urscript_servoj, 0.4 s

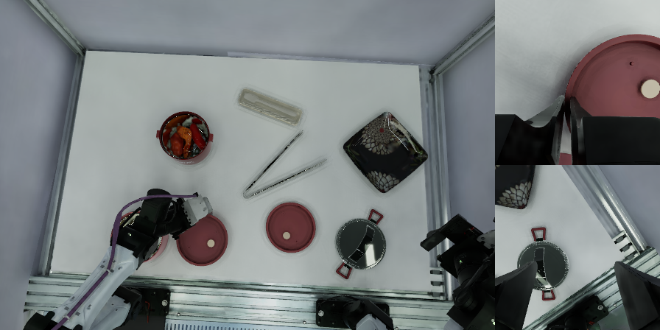R joints -36 61 71 -62 0 0, 200 -449 255, 51 -37 -78, -58 -81 0, 89. L joints -21 77 32 -14 25 32, 241 159 47, 31 -57 -76, -86 -50 2, 8. Camera 197 -1 1009, 21 1 -98, 6 -100 0
servoj([-0.6353, 1.0631, 1.2405, -1.0790, -0.0065, -0.0053]) # right
rq_move(4) # right
servoj([-0.3655, 1.3356, 0.5589, -0.2450, 0.4368, 0.5574]) # left
rq_move(232) # left

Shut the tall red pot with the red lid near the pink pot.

rq_move(1) # right
servoj([-0.2548, 1.3573, 0.9449, -0.5905, 0.4547, 0.5772]) # left
rq_move(255) # left
